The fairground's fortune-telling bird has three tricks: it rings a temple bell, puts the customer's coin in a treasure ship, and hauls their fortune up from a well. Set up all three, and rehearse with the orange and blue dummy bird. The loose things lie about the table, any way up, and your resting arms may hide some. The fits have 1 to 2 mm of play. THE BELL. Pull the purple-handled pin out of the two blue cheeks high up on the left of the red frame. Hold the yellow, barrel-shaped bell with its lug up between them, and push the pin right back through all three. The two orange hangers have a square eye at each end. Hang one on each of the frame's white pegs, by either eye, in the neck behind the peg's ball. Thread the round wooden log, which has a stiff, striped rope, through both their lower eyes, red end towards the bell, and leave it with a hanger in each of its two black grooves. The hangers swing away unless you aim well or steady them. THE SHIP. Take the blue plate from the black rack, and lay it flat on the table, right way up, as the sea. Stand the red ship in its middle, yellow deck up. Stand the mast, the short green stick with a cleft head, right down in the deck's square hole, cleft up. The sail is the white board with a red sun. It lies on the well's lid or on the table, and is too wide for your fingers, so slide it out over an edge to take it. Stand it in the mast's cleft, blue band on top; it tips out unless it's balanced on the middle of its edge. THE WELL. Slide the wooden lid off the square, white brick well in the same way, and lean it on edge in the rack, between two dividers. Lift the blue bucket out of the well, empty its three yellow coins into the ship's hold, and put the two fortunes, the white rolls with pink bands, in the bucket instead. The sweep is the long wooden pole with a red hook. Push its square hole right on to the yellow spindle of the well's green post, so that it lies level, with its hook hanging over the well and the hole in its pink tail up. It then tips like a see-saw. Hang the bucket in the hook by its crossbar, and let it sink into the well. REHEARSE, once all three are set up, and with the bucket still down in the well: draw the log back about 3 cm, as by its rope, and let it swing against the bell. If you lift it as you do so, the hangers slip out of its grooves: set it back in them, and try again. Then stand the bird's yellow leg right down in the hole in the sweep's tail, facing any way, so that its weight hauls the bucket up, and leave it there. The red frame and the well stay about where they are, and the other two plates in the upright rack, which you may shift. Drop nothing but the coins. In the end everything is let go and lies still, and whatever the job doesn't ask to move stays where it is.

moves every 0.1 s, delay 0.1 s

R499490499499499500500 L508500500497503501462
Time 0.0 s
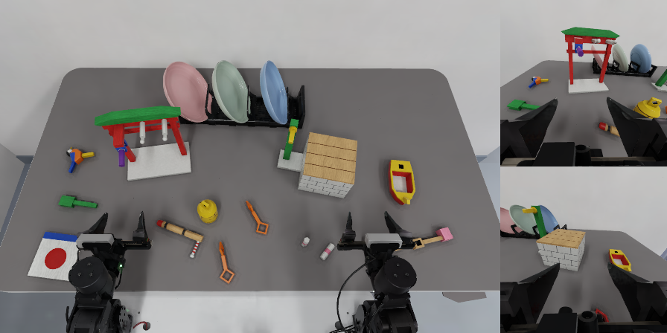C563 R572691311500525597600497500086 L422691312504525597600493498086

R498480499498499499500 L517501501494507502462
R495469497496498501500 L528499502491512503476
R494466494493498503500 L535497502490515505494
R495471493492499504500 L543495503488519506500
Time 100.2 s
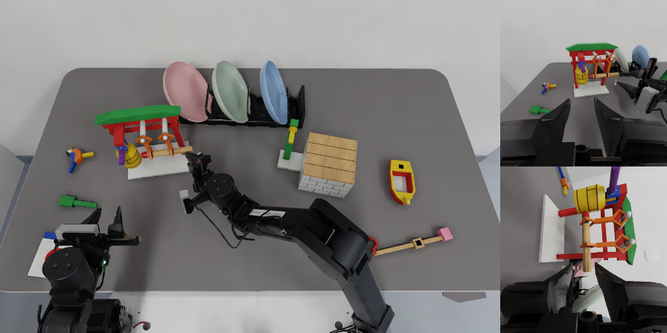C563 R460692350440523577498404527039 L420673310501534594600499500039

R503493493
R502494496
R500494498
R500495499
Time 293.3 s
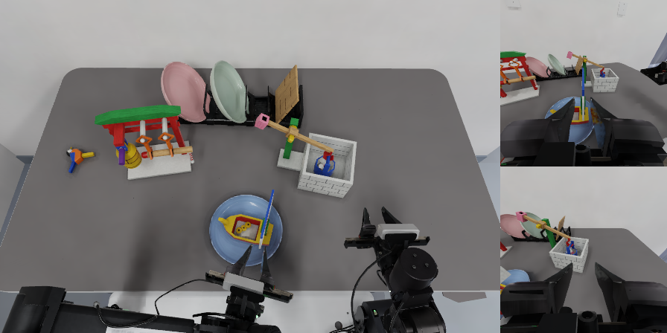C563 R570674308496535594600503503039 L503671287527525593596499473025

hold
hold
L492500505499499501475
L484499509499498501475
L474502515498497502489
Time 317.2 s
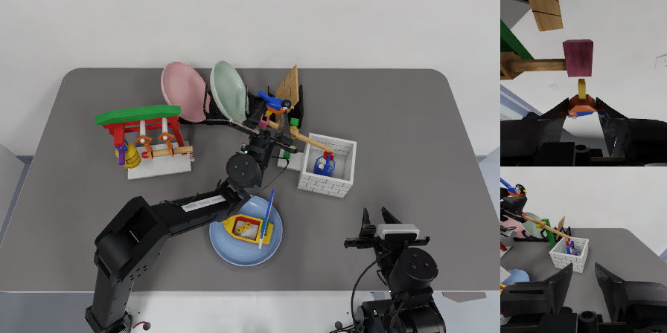C563 R570674308496535594600503503039 L516653366530474592410462519046

L500504500
L500502501
L500502501
L501503501
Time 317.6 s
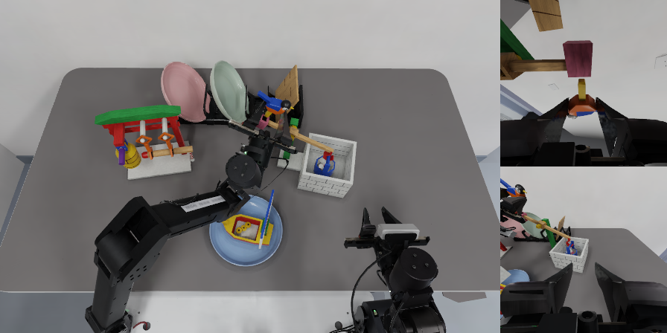C563 R570674308496535594600503503039 L516653366530474592409462519046

L501503501
L500503501
L500502500
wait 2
L500502501
L500502501
L500503500
L500503500
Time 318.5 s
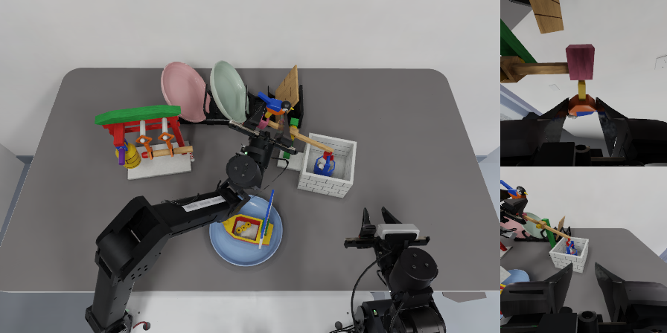C563 R570674308496535594600503503039 L516654366530474592410462519046

L499505500
L499505501
L498505501
L498506501
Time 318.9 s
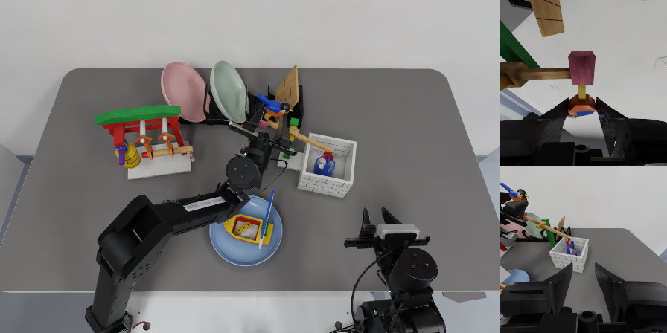C563 R570674308496535594600503503039 L516656366530474592410461519046

L498506500
L497506500
L498506501
L499505501
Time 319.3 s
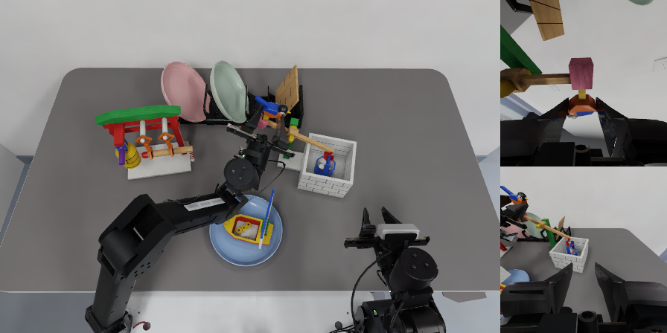C563 R570674308496535594600503503039 L515658366530474592410461519046

L500503501
hold
hold
hold
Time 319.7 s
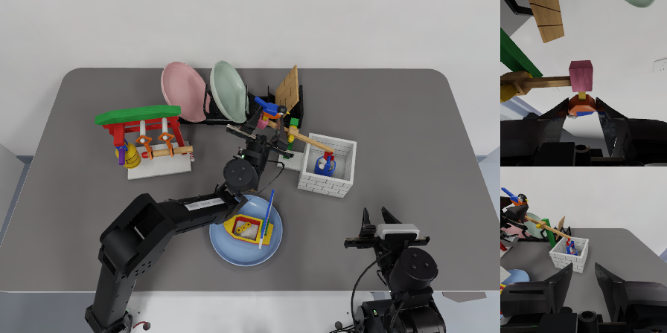C563 R570674308496535594600503503039 L514659366530474592410462519046

hold
L500502500
L500503500
L499505500
L498507500
L498507500
L498506500
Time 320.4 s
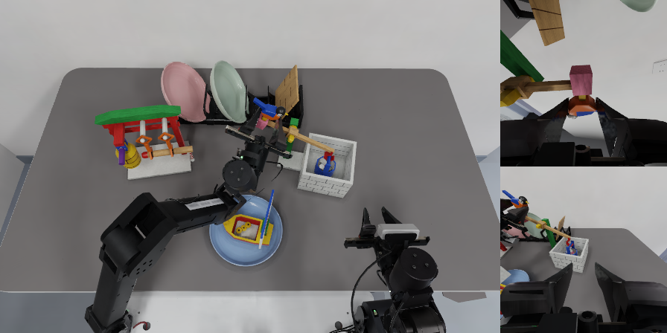C563 R570674308496535594600503503039 L514660367530474592410462519046

L499505500
L499504500
L500502500
hold
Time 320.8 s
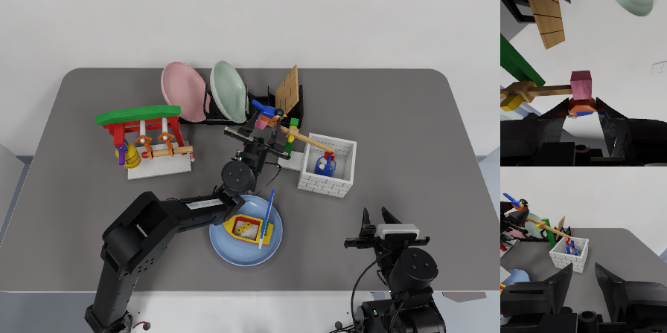C563 R570674308496535594600503503039 L513662367530474592410462519045

hold
hold
L500500500500499500540
L500500500500499500540
L499500500500499500534
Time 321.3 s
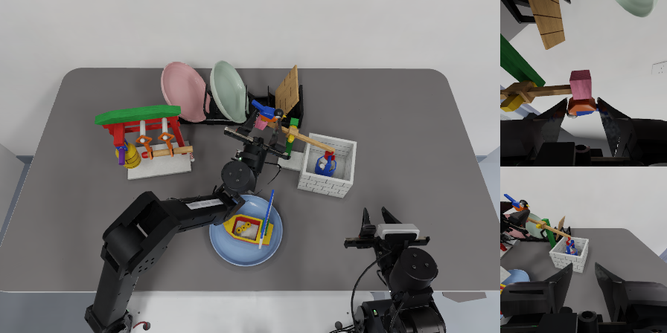C563 R570674308496535594600503503039 L513662367530474592410462519061

L499500500500499500514
hold
hold
hold
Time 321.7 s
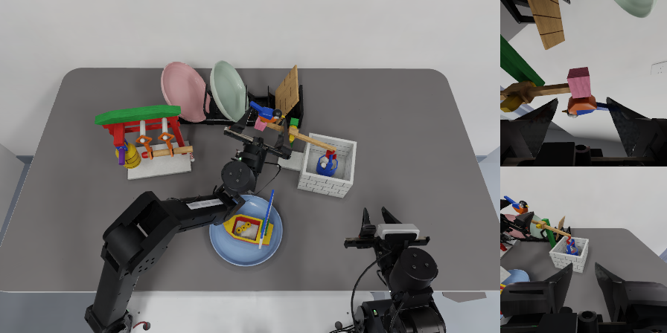C563 R570674308496535594600503503039 L513662367529474592409462518085

hold
L499502495
L497503491
L495504485
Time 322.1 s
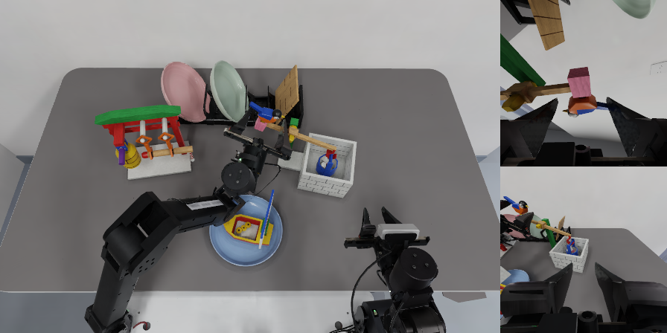C563 R570674308496535594600503503039 L513663366529474592409462518085

L493501484
L494500485
L494500488
L496499494
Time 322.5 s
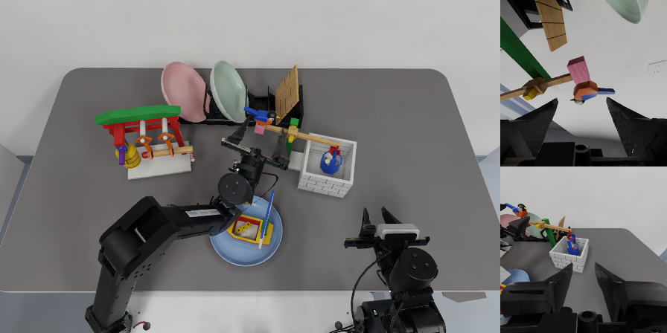C563 R570674308496535594600503503039 L511665360530474592410461518085

L496499495
L496500494
L496501493
L496500493
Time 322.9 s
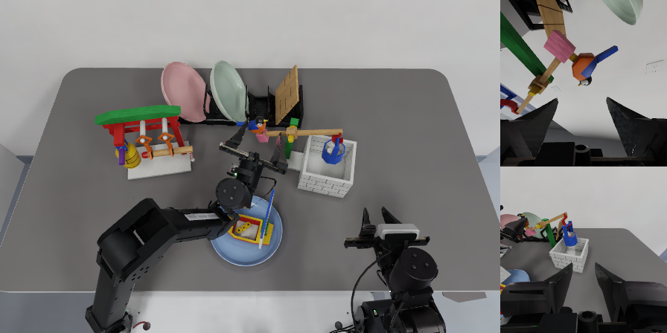C563 R570674308496535594600503503039 L510665358529474592409462518085

L496500493
L497499494
L498499497
L498499499
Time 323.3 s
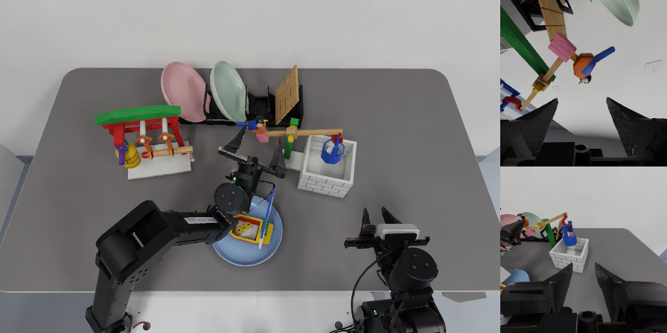C563 R570674308496535594600503503039 L509666356529474592409462518085

L498499500
L498499500
hold
hold
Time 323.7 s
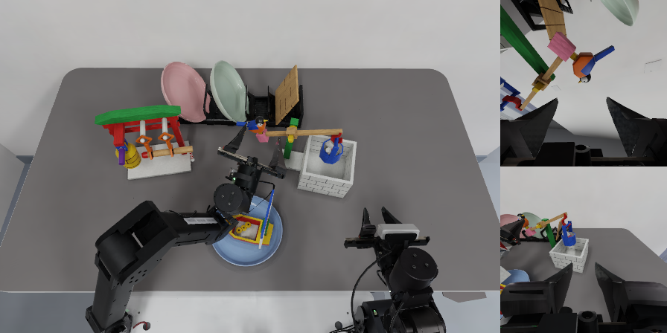C563 R570674308496535594600503503039 L509665355529474592409462518085

hold
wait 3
L498500499500499505475
L495500498500498510475
L491501496501496517487
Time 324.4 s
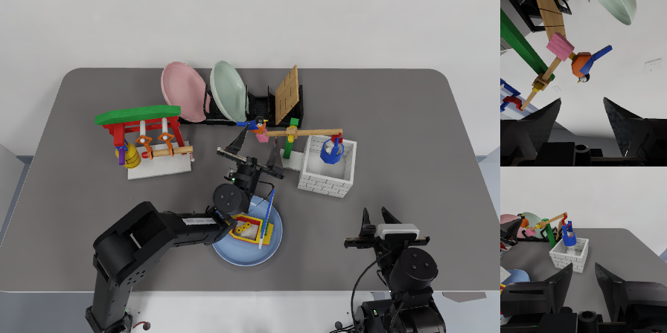C563 R570674308496535594600503503039 L508665355530475592411459517068

L488503495501495522500
L484504493502495527500
L482505492503494531500
L480507490503495533500
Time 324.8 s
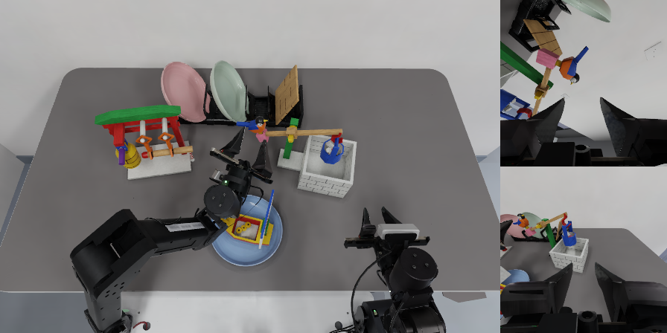C563 R570674308496535594600503503039 L503665352530482594425435512061

L479508488503495533500
L477508487503496533500
L476509485504496533500
L472509484504497533500
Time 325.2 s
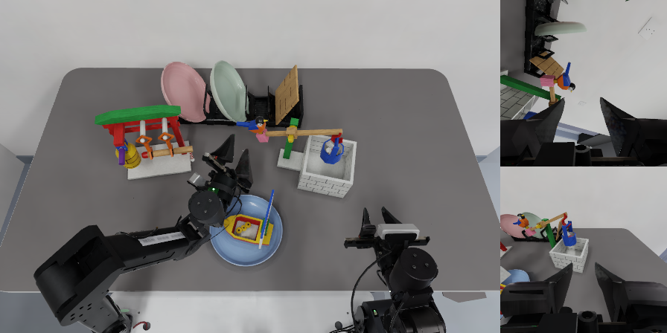C563 R570674308496535594600503503039 L493667346530491595456410505061

L471508483504497533500
L469506482504497533500
L467506481504498533500
L464505482503498534500
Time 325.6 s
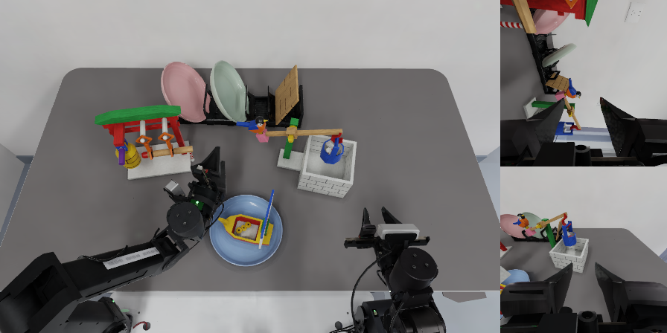C563 R570674308496535594600503503039 L481668339529499596495400500061

L464504482502498534500
L462505482500498534500
L460506483499498535500
L459508484497499535500
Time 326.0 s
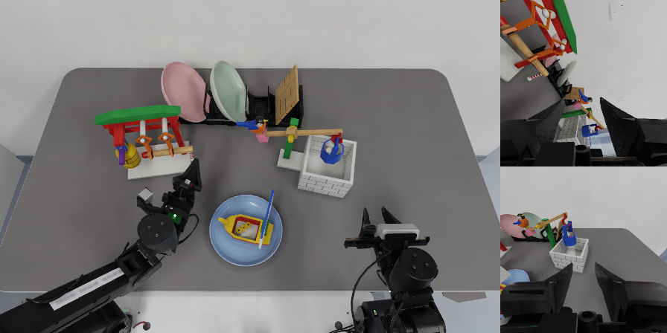C563 R570674308496535594600503503039 L465667331525507597534406498061

L459510483496499535500
L457512482496500535500
L456513482495501535500
L456514481495502534500
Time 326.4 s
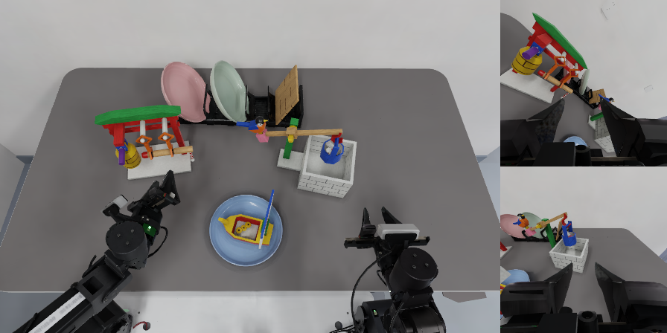C563 R570674308496535594600503503039 L448667325516519597569428503061

L457513480495503533500
L459512479496504533500
L462513479496504533500
L468511480497505531500
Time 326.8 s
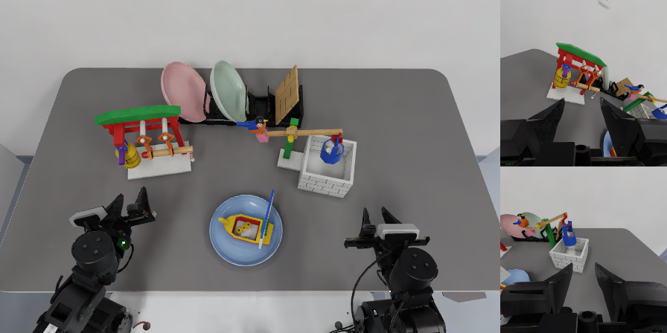C563 R570674308496535594600503503039 L431671317507530595592462505061

L472510482497505528500
L481506486498505522500
L488504489499505517500
L495501494500504509500
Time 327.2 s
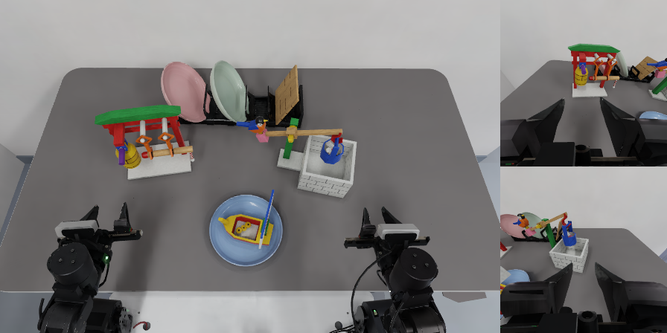C563 R570674308496535594600503503039 L420673311499535594600494503061

L499500498500503504500
L502499500
L502498500
L501498500
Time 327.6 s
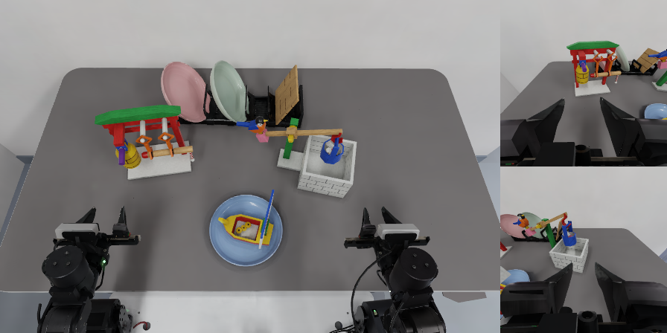C563 R570674308496535594600503503039 L419674310500536593600500500061

L500497500
L501497500
L501498500
L500498500
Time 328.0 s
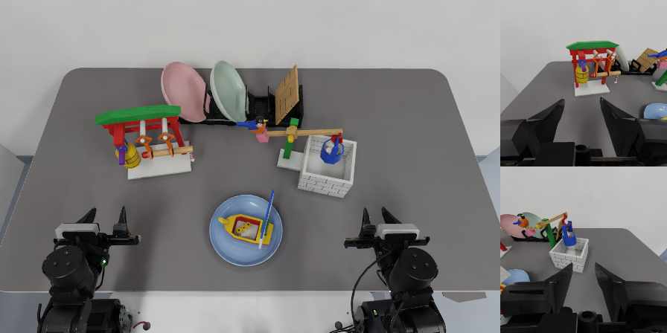C563 R570674308496535594600503503039 L419674310500536593600500500061

L500498500
hold
hold
hold
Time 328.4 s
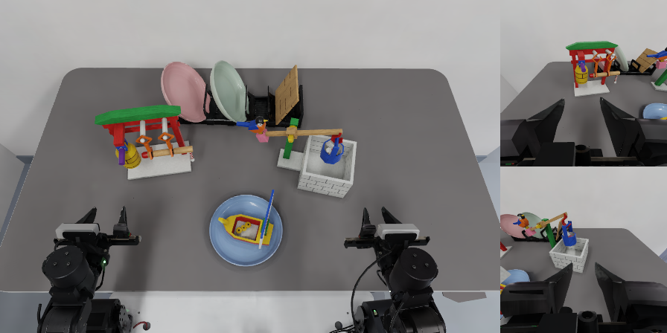C563 R570674308496535594600503503039 L420674310500536593600500500061

hold
hold
hold
hold
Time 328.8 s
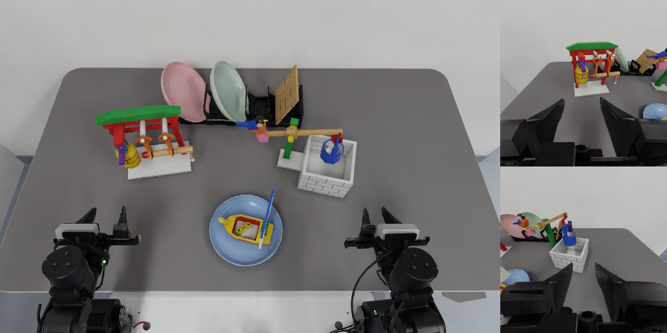C563 R570674308496535594600503503039 L419674310500535594600500500061

hold
hold
hold
hold
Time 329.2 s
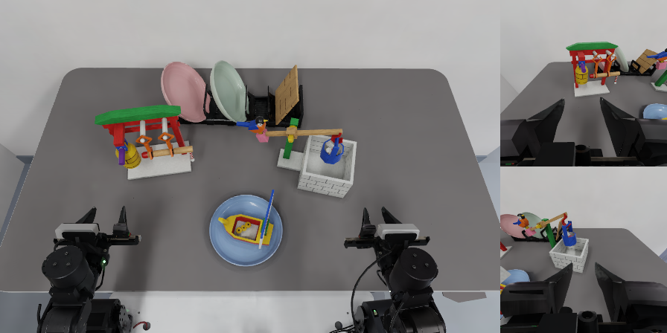C563 R570674308496535594600503503039 L419674310500535594600500500061

done
